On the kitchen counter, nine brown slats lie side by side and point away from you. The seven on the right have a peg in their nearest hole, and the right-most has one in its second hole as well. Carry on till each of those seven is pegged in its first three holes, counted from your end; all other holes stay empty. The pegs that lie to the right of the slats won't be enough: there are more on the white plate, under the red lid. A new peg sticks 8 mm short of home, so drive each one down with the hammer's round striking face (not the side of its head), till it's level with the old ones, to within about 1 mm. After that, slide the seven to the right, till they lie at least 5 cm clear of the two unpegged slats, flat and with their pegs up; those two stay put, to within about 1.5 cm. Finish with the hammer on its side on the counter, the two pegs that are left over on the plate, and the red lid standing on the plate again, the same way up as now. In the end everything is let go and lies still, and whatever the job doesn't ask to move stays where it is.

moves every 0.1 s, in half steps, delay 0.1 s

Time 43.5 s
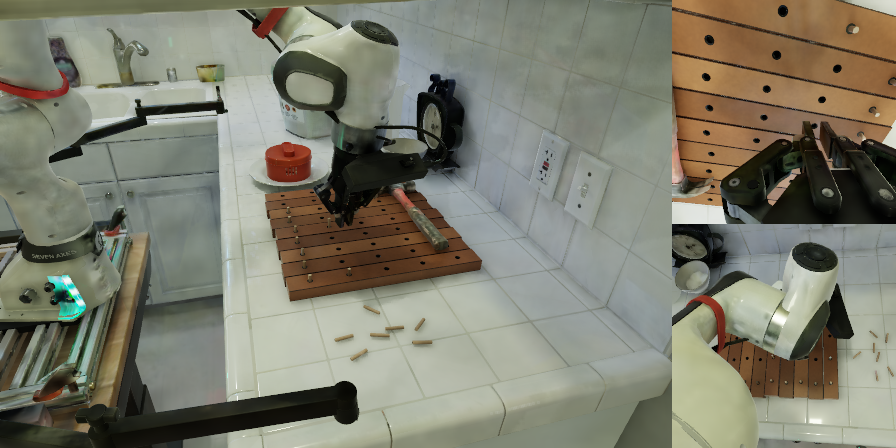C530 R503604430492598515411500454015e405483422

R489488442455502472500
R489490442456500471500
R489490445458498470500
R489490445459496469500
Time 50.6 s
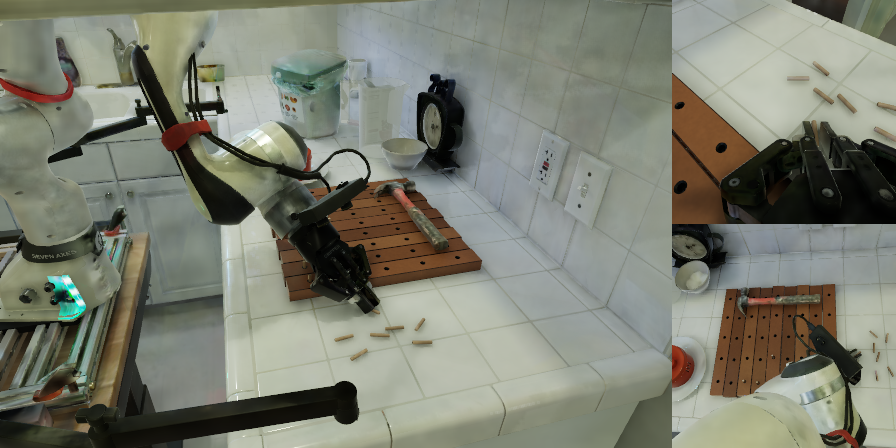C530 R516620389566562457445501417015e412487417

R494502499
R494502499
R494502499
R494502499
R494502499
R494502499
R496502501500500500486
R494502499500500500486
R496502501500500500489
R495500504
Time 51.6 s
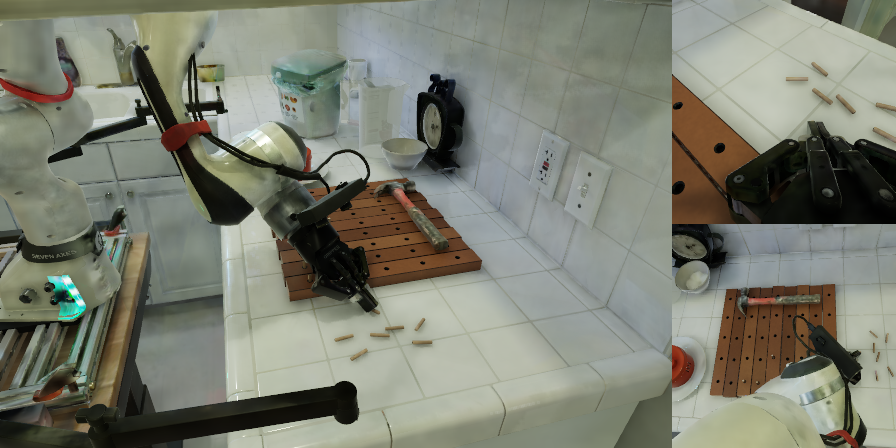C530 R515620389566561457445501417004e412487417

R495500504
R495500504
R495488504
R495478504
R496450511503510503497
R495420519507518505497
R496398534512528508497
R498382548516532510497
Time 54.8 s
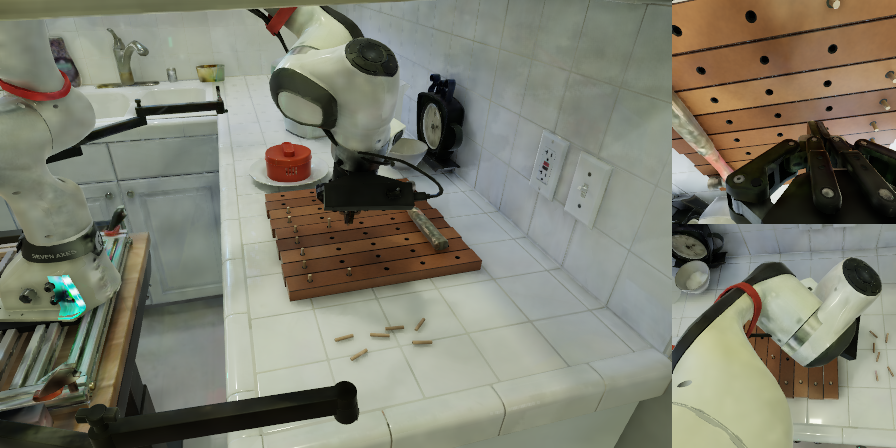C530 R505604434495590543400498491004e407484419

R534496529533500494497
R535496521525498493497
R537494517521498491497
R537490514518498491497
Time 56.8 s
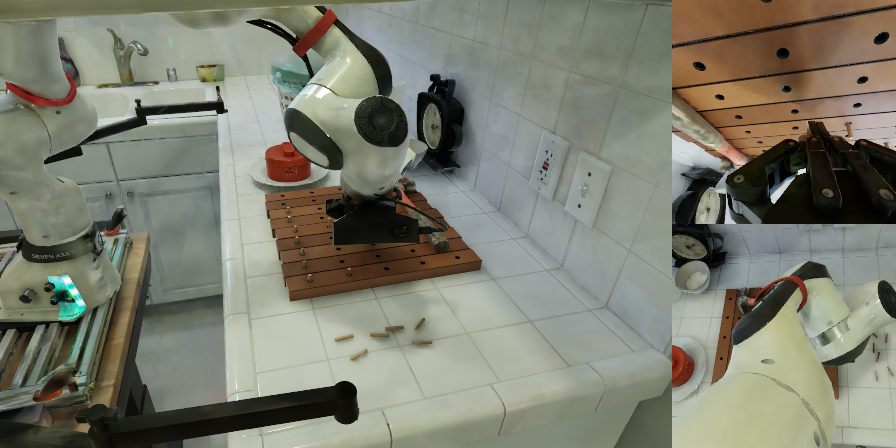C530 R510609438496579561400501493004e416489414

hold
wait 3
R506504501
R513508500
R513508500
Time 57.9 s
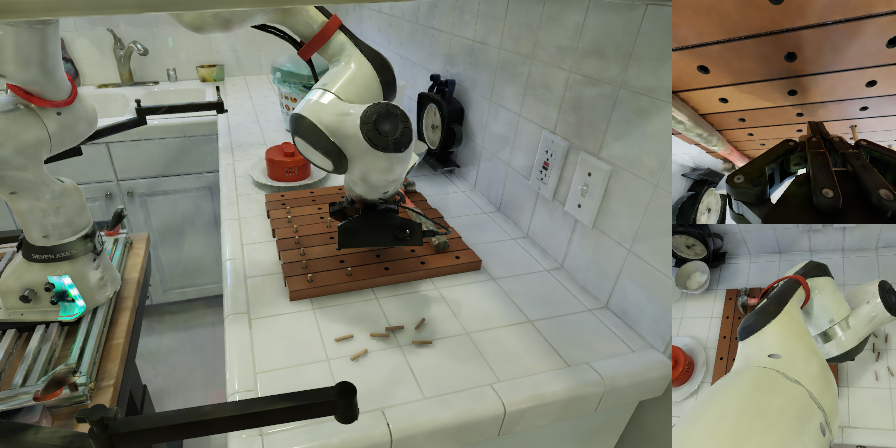C530 R511611439496578562400501492004e418491413

R518514501
R516512500
R514510502
R510508500
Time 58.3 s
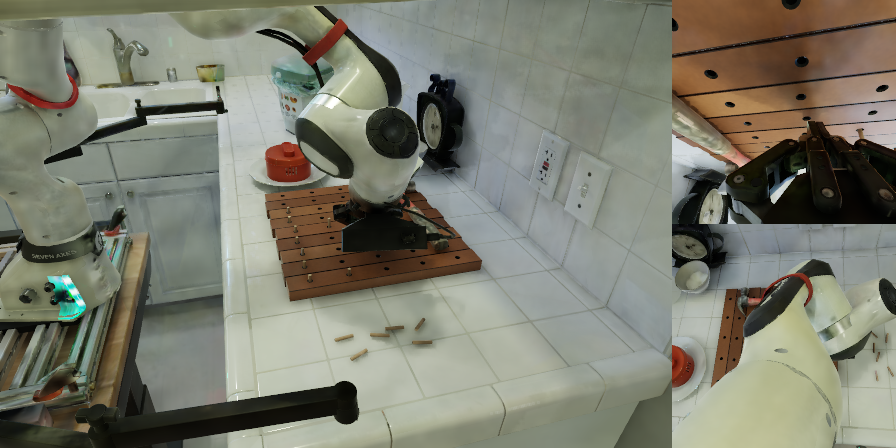C530 R513612439496578562400501492004e419492413

R506506501
R506506501
R503504500
R503504500
R503504500
R503504500
R503506497
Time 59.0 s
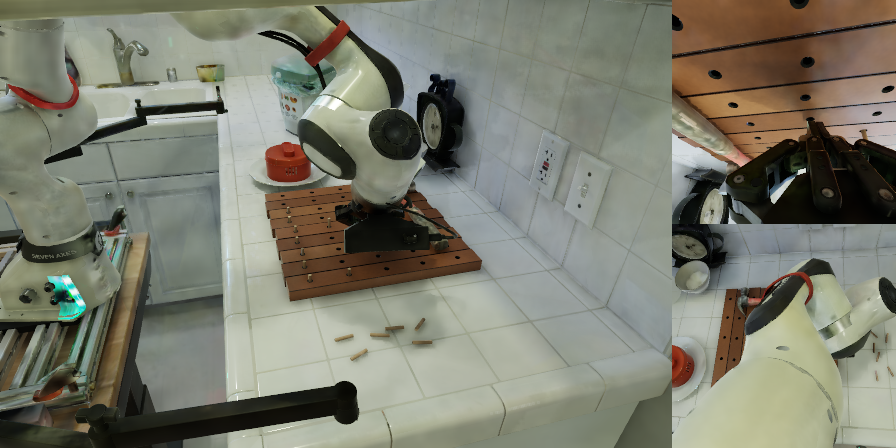C530 R514612439496578562400501492004e420493413

R502506496
R501504494
R501504494
R501502494
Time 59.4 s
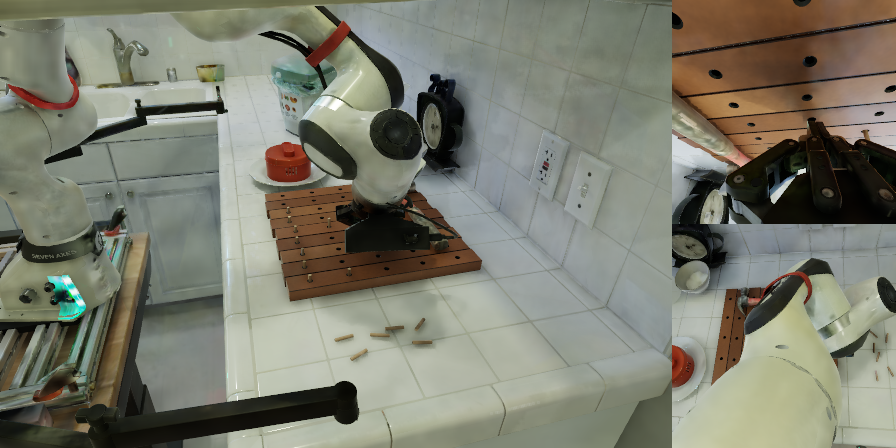C530 R514612440496578562400501492004e420493413

R499502496
hold
hold
hold
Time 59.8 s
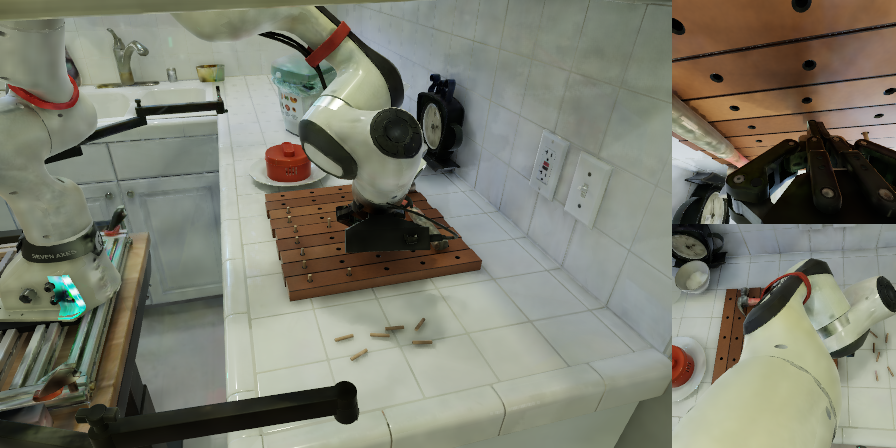C530 R514613439496579561400501492004e421493413

hold
R502502499
R504506499
R504510499
R506512498
R499512498
R492510496
R489508496
R490504498
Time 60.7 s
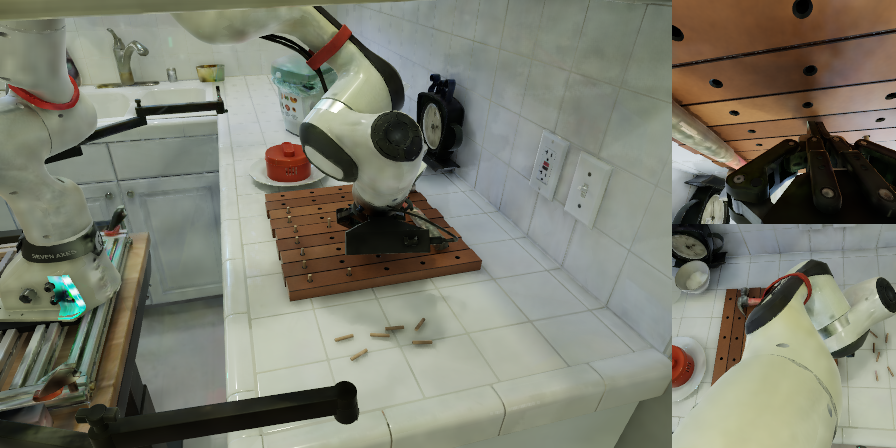C530 R515614439496579561400500492004e421494413

R490504498
R494502499
R500502500
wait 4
R500502500502500499514
R500502500502500499511
R500500500502500499509
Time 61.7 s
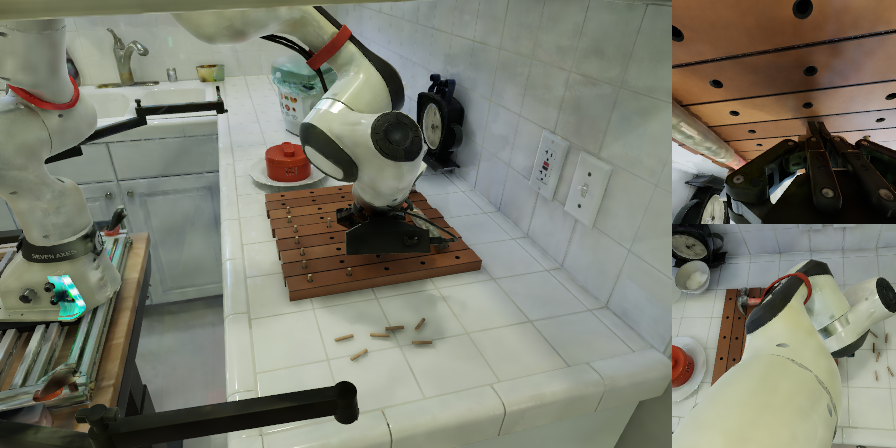C530 R515614439496579561400500493010e421494413

hold
R498484501
R500470503
R490444488494504502500
R479418473485508507500
R459424449474514513500
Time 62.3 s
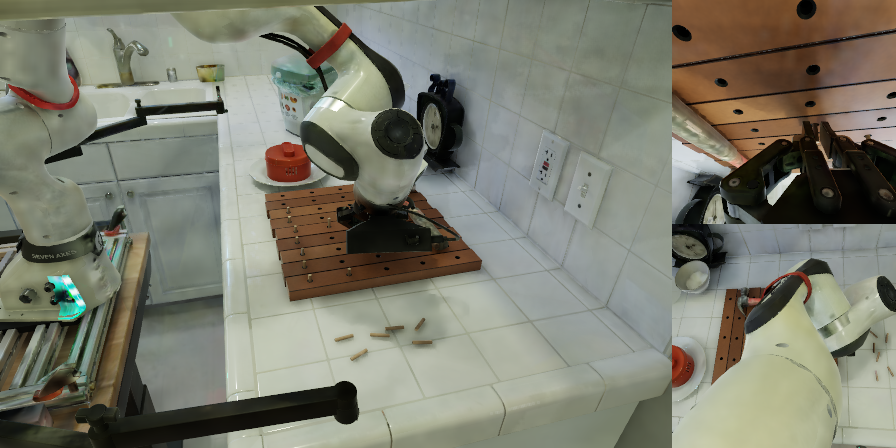C530 R515613438497580560400501493015e420493413

R441438432465520518500
R439460449473516517500
R432476447473518517500
R430488441470520517500
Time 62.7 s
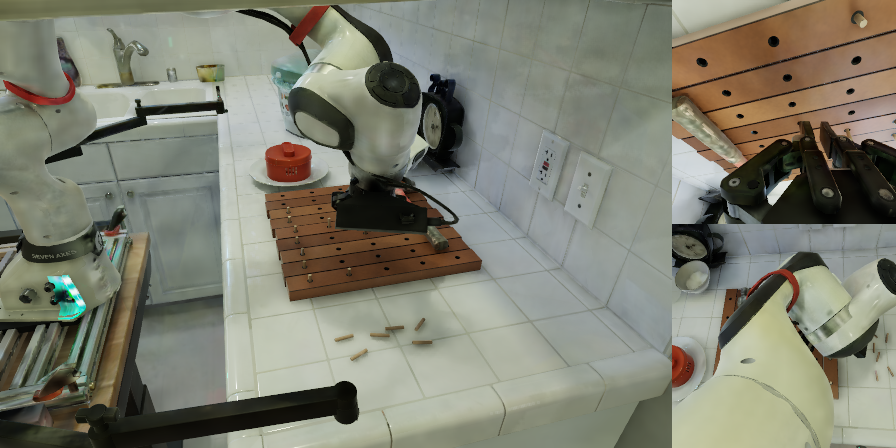C530 R512605429496588548400495502015e413488415

R437492448473518514500
R438490439468520515500
R438488432466522515500
R448488445472518513500
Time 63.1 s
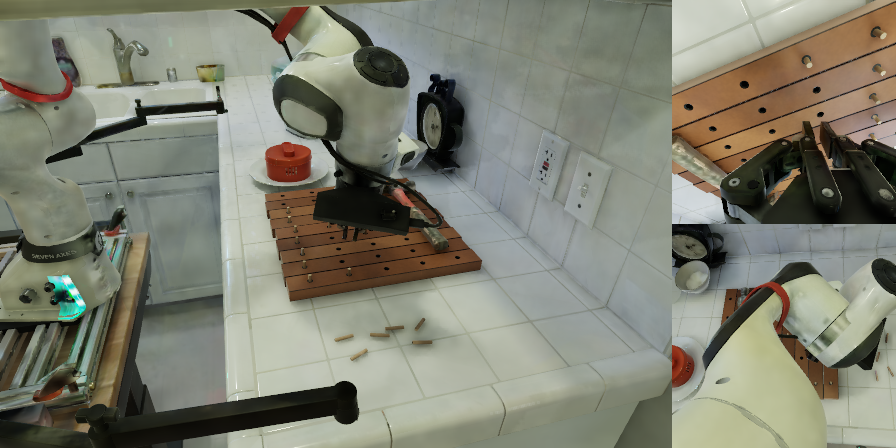C530 R505605420492593536401488511015e409485416

R447486440469520512500
R446486430463524514500
R456488448470518511500
R459488446469520512500
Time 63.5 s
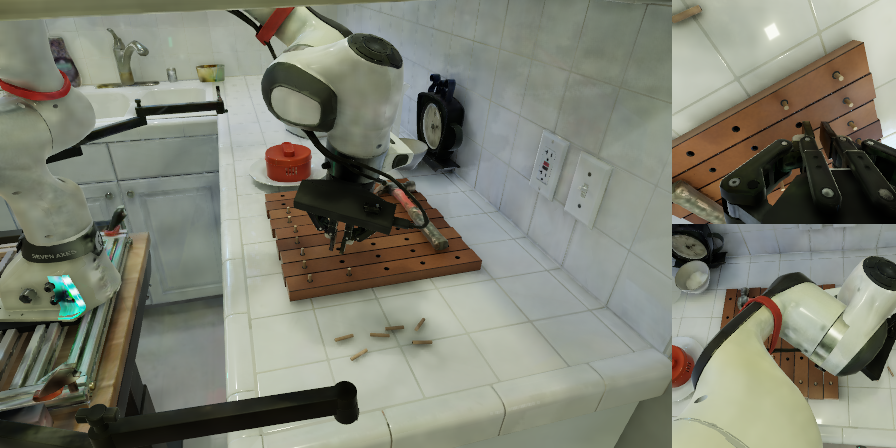C530 R500605409488597521404483522015e406484417

R461488439466522515500
R465488428460526517500
R471488423457528519500
R483484424458530521500
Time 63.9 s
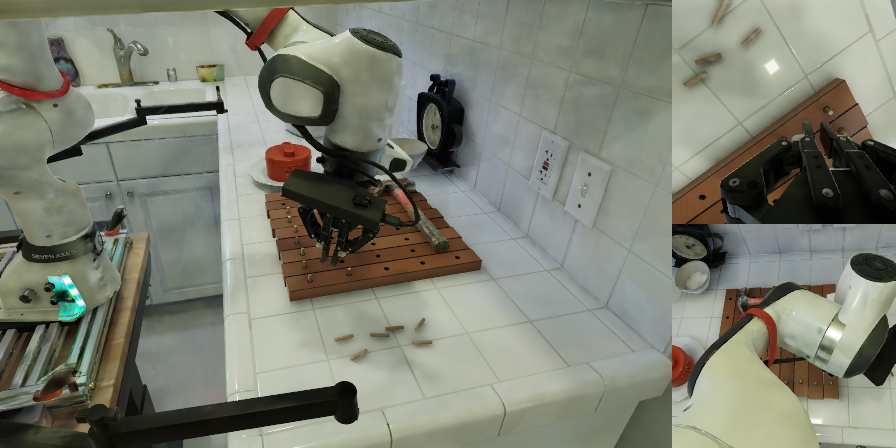C530 R497605400484599507407483533015e405483417

R497484426456530522500
R515488426456530522500
R529494428455530524500
R540496429456530525500
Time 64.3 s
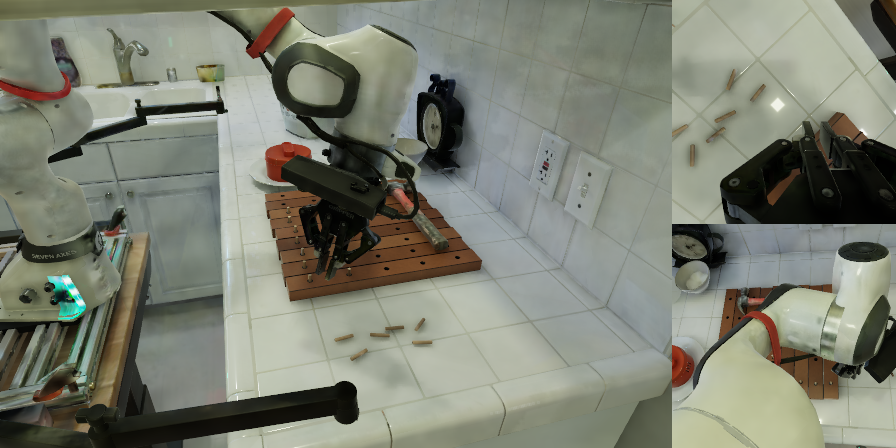C530 R497603388475596485415485550015e409485417

R548498428454530526500
R555506428453532525500
R560512428453532525500
R562528437452532523500
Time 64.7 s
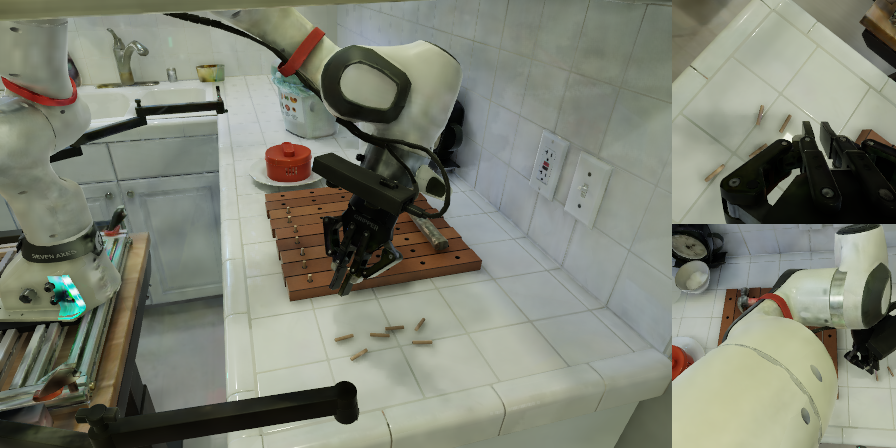C530 R503603378463587469423490563015e421493417

R560536447455530524500
R545530464465522518500
R540532476471520515500
R532526482474518513500
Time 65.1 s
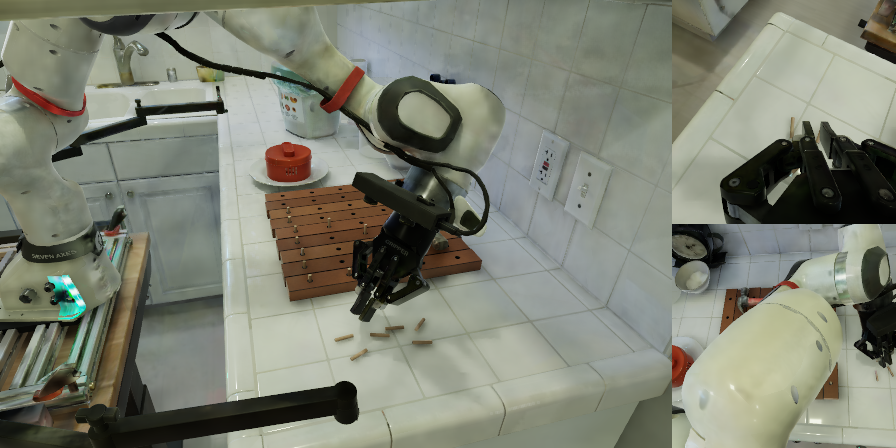C530 R510609371451577458432496573015e436507418

R524516486480514511500
R512514486485510507500
R499512486491508505500
R492508486494508505500
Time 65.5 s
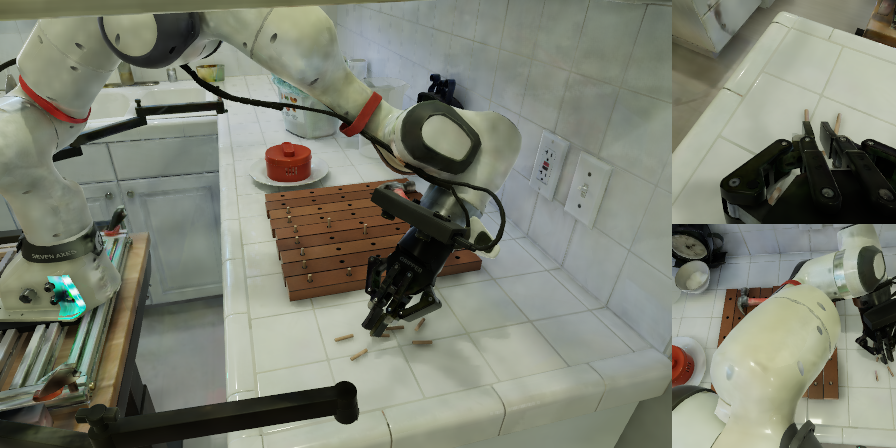C530 R513614369447572455435500576015e442517419

R487504487495506504500
R488502489495506504500
R487504490497506503500
R487506490497504503500
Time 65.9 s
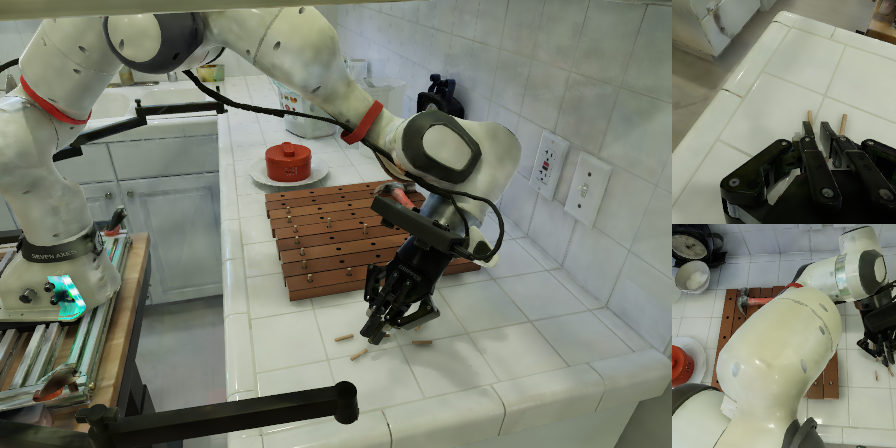C530 R513616368446570454436500577015e443519419

R486508488
R487506490
R488502492
R489500493
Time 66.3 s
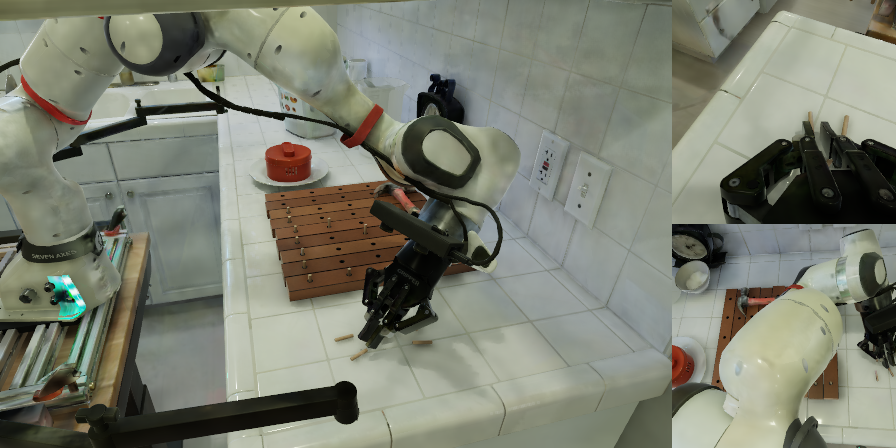C530 R512617367445570454436500577015e444519419

R492498493
R492498493
R492498493
R491498495
R493498498
R496498501
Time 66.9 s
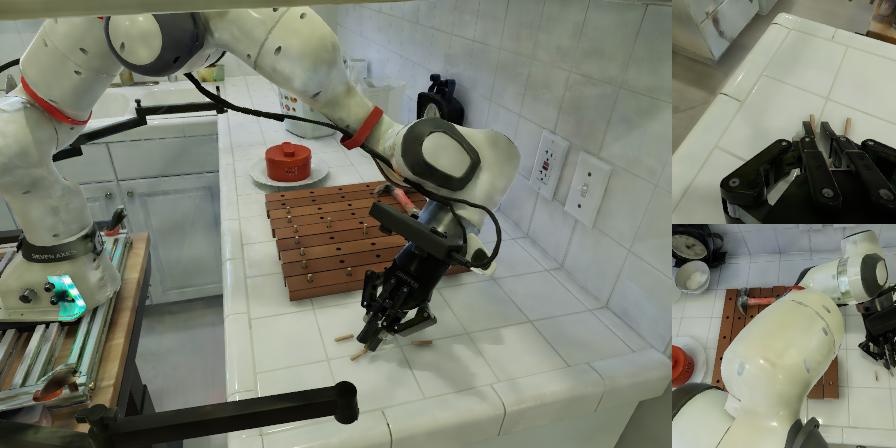C530 R511618366444569454437500577015e444519418

R497498503
R498496504
R498496504
R498496504
R498496504
R497496503
R497496500
R497496500
hold
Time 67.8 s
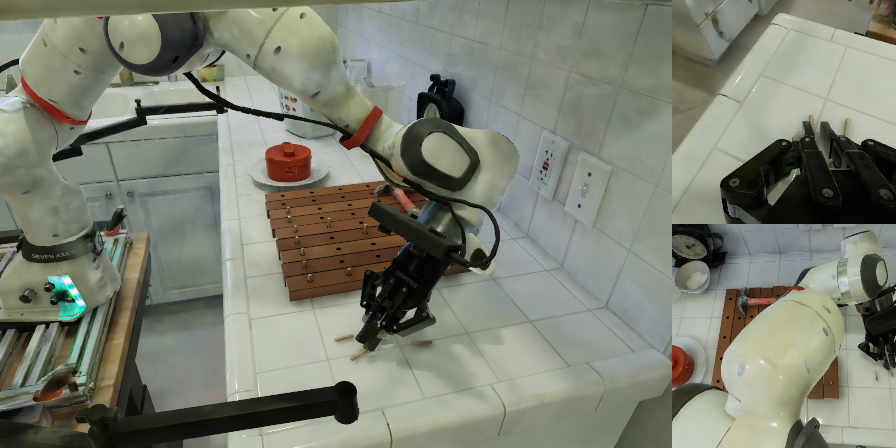C530 R511617367444569454437500578015e443519418

hold
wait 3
R497506497
R493510495
R495512494
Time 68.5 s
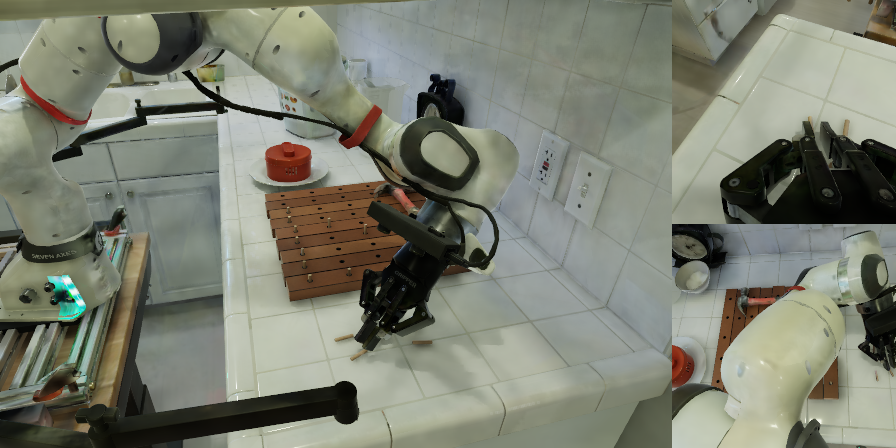C530 R510617366444569455437500578015e443519418

R495514494
R498516494
R501516494
R503516495
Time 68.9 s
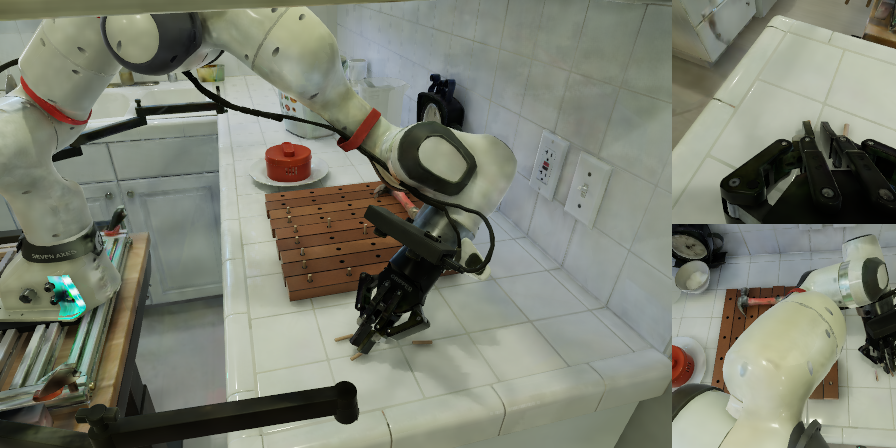C530 R509619366443568455437499578015e443519418

R506514495
R509510495
R509510495
R509508495
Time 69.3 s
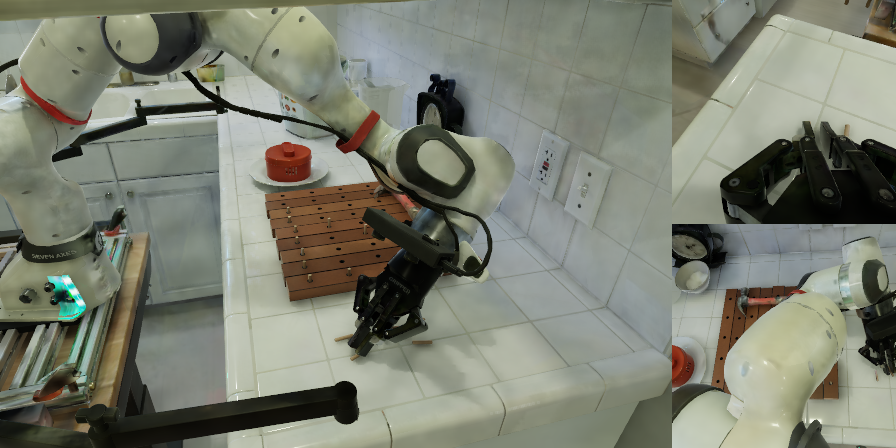C530 R508619366443568455438499578015e443519418

R509508495
R507508497
R506506498
R503504497
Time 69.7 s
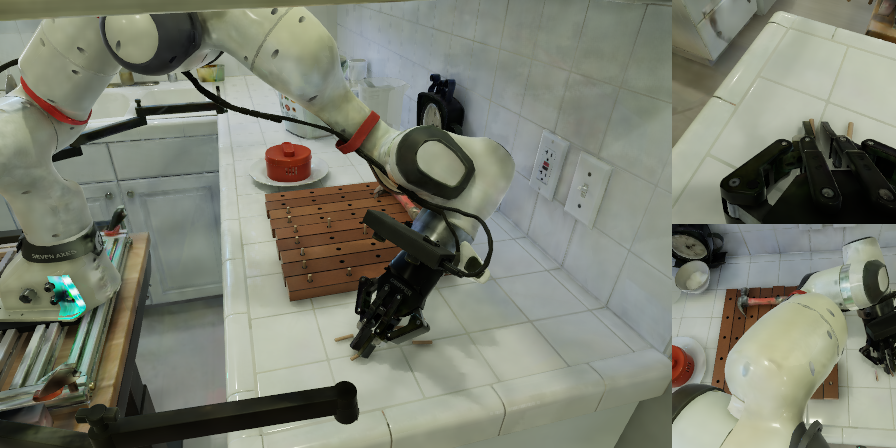C530 R509620365444569455437500578015e443519418

hold
hold
hold
R500502500500500500486
R500502500500500500485
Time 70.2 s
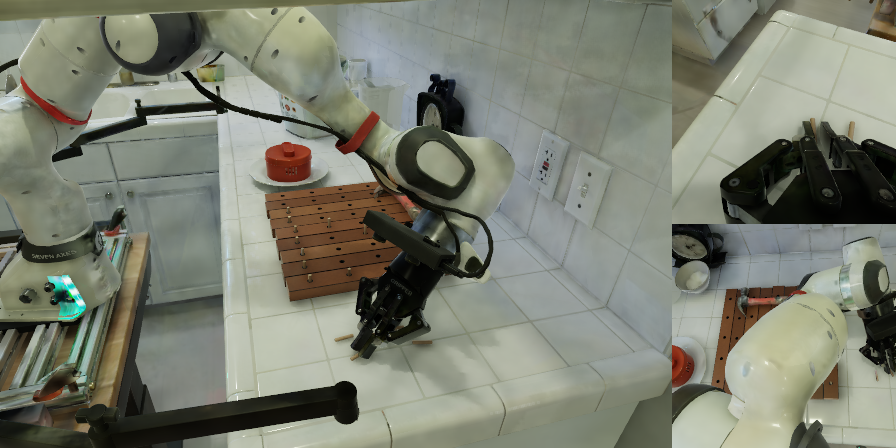C530 R509620365444569455437500578015e443519417

R500502500500500500489
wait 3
R500490500
R500478500
R489450509508500494497
R477420519513498487497
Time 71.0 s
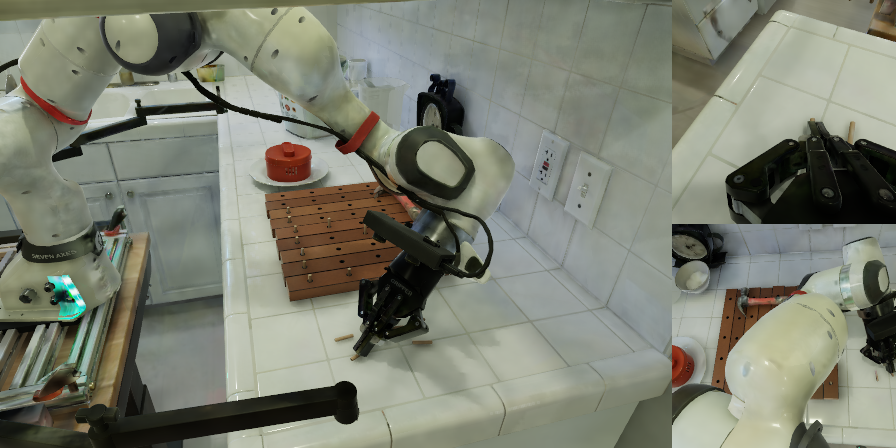C530 R509620365444570454437500578004e442517417

R456398538525494477497
R434388558536492471497
R412406576545490469497
R397428583546490468497
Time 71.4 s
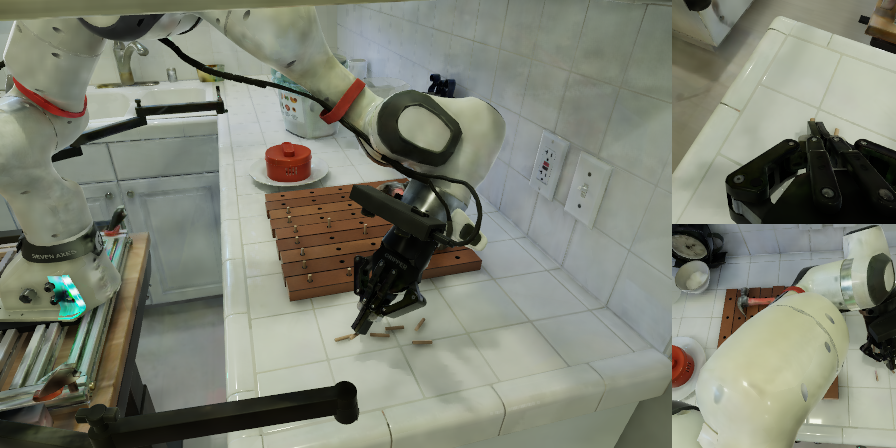C530 R509611367451576457436502577004e436508417

R409456568537492476497
R407476570537490476497
R409488575540490473497
R428494560532490479497
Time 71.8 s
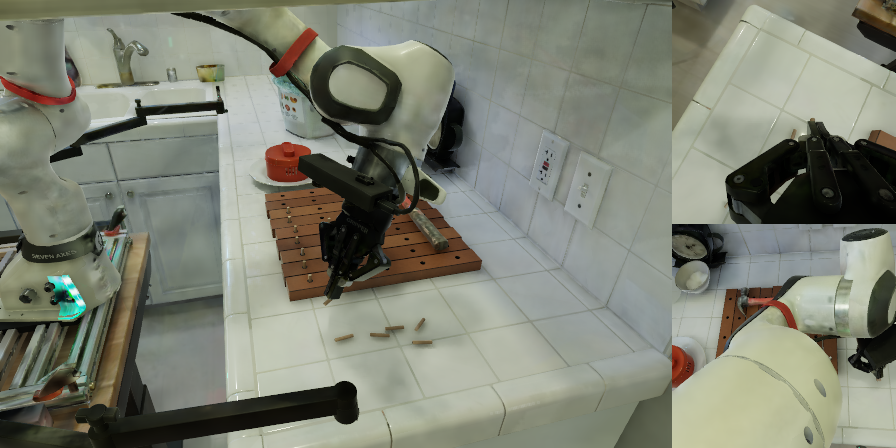C530 R498602376466590472433498574004e416489417

R428488563534490475497
R431486571539488471497
R433484582542488466497
R432482585544488465497
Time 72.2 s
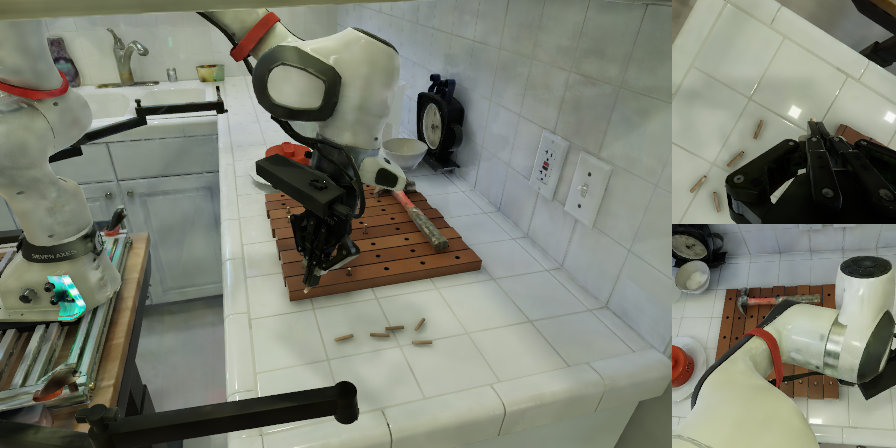C530 R490603385478597486430495571004e402482418

R441480589544488462497
R449480590543486461497
R463480591543486461497
R475482590543486461497
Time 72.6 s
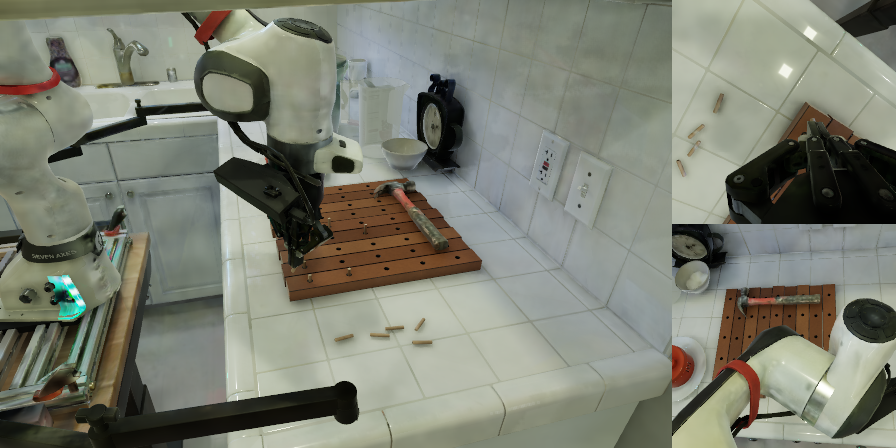C530 R483602397495600506426493567004e388477420

R490484593543488461497
R502484596541486459497
R513486600540486460497
R521486599540486460497
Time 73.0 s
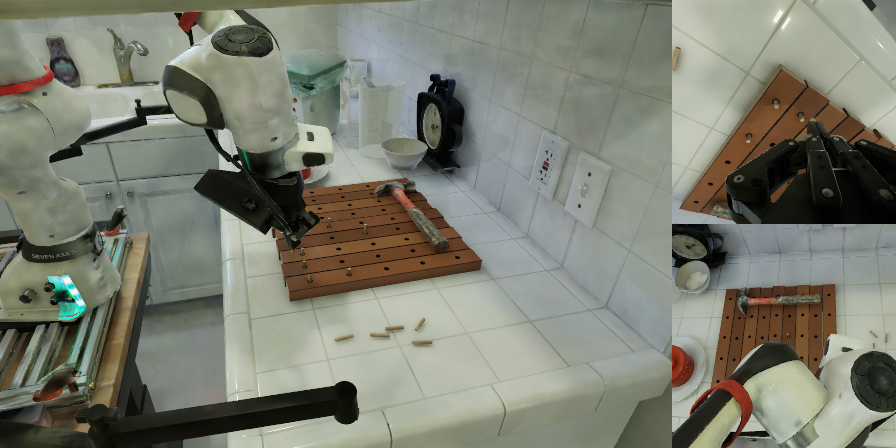C530 R482601408510596524422493562004e379476421

R528486598540486460497
R532486595539488459497
R525488567528490467497
R528500554521492472497
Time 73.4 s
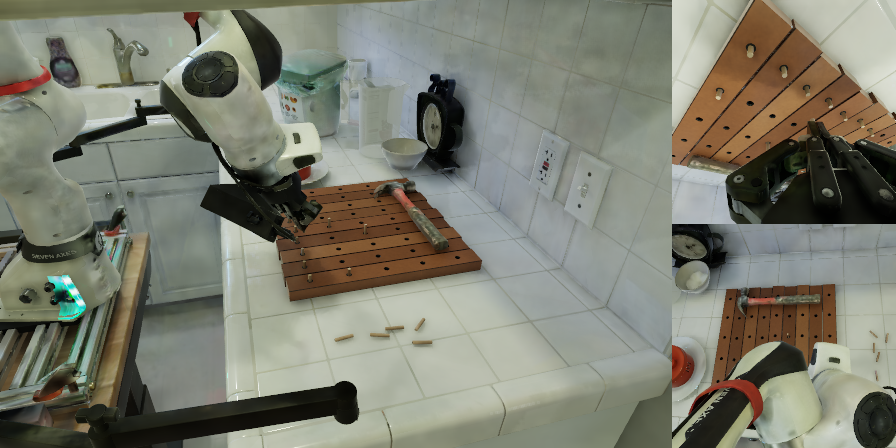C530 R486601424526585546418495557004e378476421

R529510546518492478497
R532516543517494479497
R530524535515494483497
R530524527512494486497
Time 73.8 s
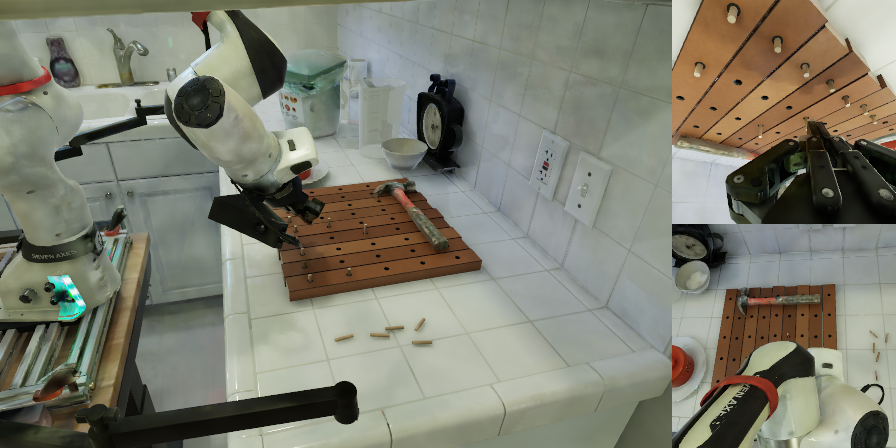C530 R488603431533578554416498555004e381476421

R531520519510494487497
R531512516508494488497
R533506515508496488497
R530500515508496488497
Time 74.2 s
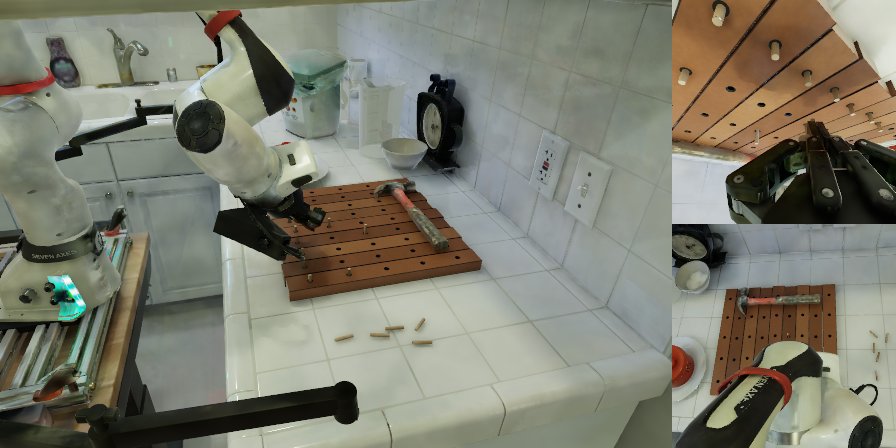C530 R489607433535575556416498554004e386477421

R528500513507496489497
R524502511508496491497
R524502511507496492497
R523498510507496492497
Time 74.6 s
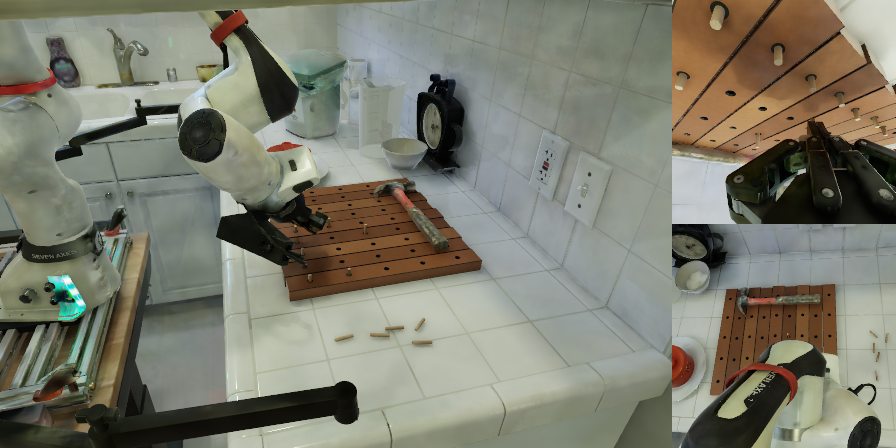C530 R489609434535575556416499554004e388477421

R523494510507496492497
R523490510505496491497
R523488510505496491497
R522486511505496491497
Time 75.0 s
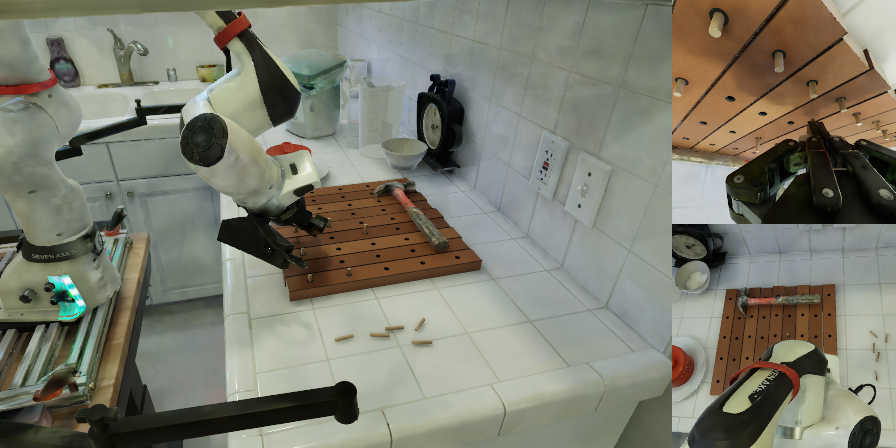C530 R489611433535575556416499554004e390478421

R522486511507496492497
R518490509505496493497
R514494504503498495497
R507498502
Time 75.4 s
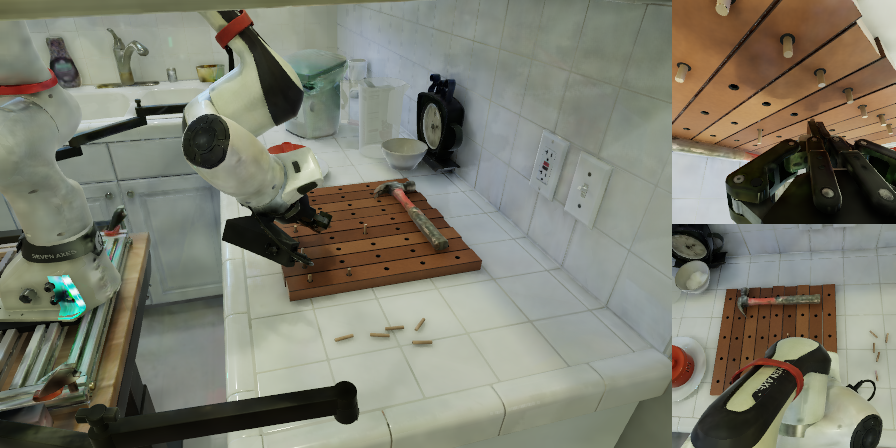C530 R492609434537572558415500553004e391478421

hold
hold
hold
hold
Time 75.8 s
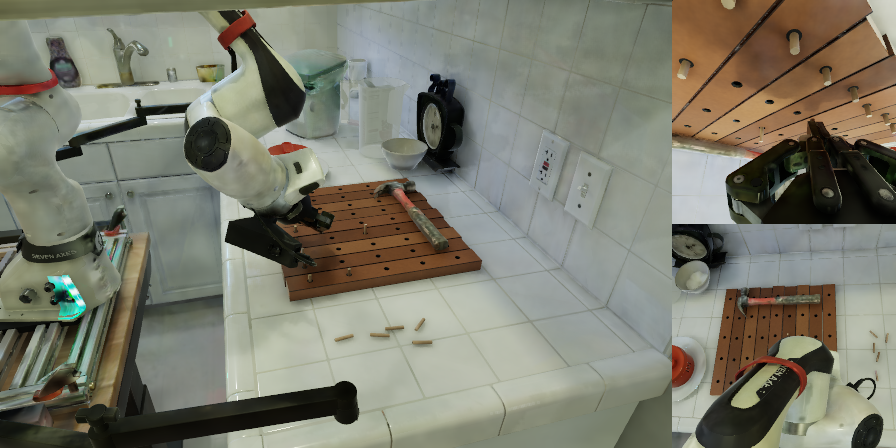C530 R492609435537572559415501553004e392478421

hold
R506504501
R511510501
R511510501
R514514502
R516514500
R517514502
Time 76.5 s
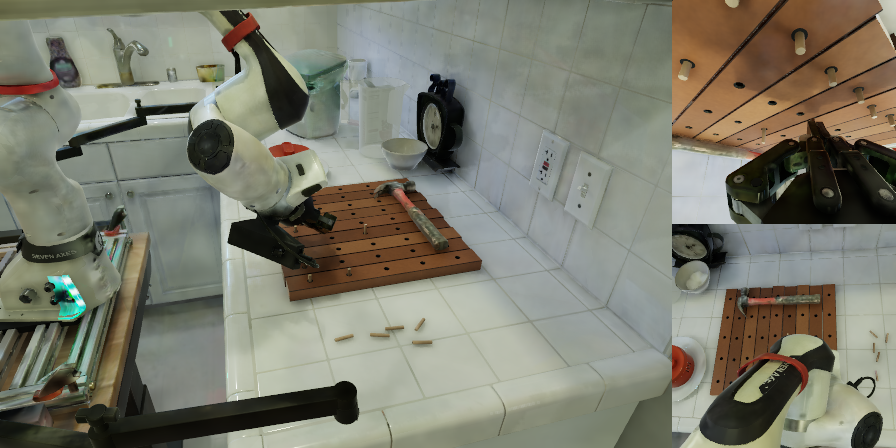C530 R494610435538572559415501553004e393479421

R518514501
R517514502
R514512502
R511510501
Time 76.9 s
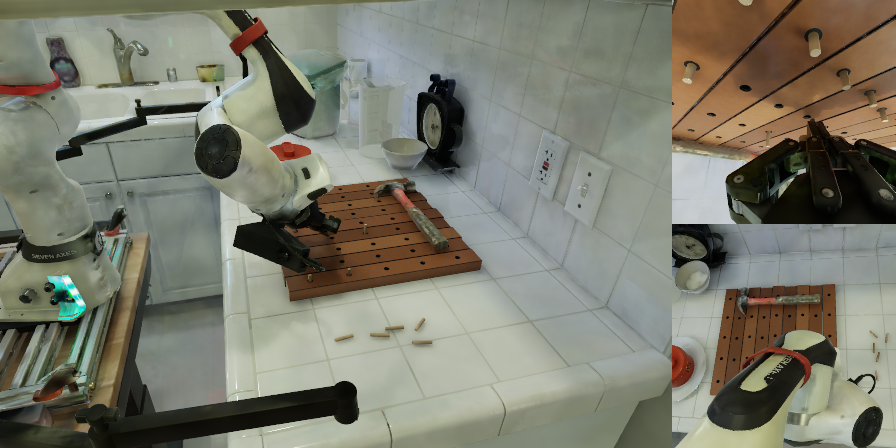C530 R496611435538572559415501553004e396479422

R508506501
R506504501
R504502502
hold
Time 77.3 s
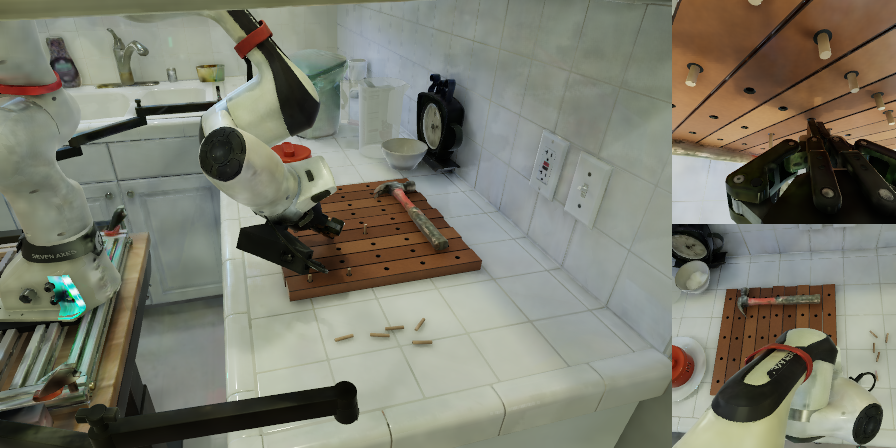C530 R497612435537572559415501553004e398480422

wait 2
R504506505
R505510506
R508512507
R507512505
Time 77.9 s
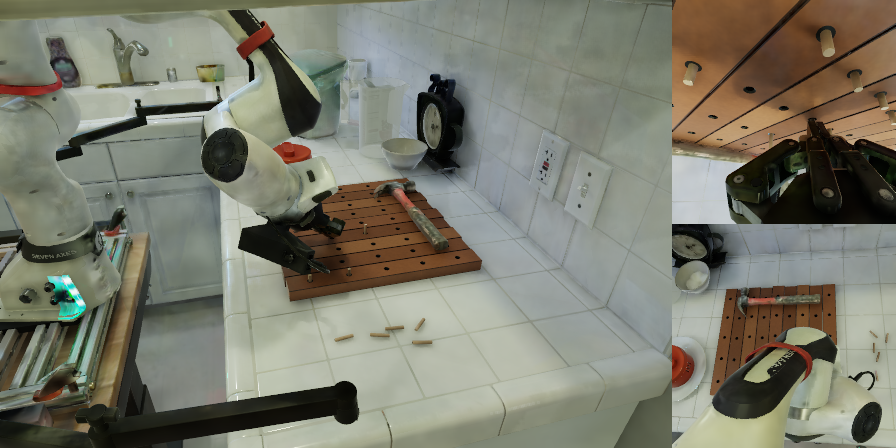C530 R497612435538571559415501553004e398480422

R501514502
R493514498
R488514494
R487514493
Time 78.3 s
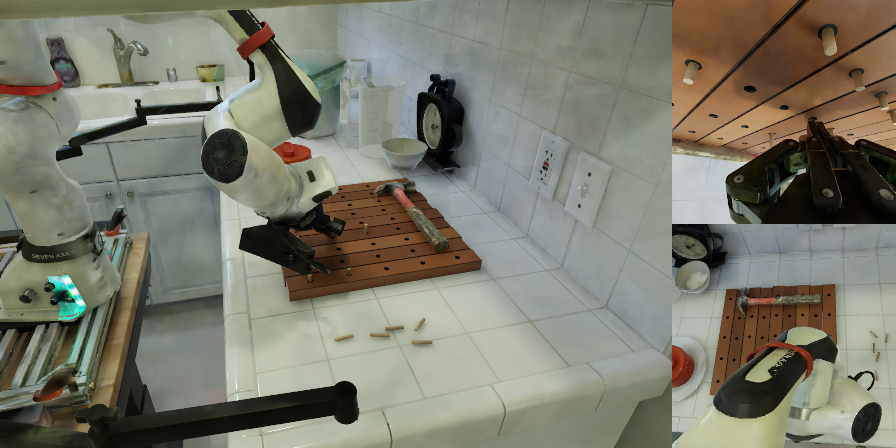C530 R497613435538571559415501553004e399480422

R487514493
R487514493
R491512495
R497512497
R497512497
R497510497
R497512497
R497512497
R497510497
R497510497
R497510497
R497510497
R497510497
R497510497
R496510498
R496510498
R496510498
R496510498
R493508498
R489506496
R485506494
R479508493
R481508495
R485500497
R493496498
R499496498
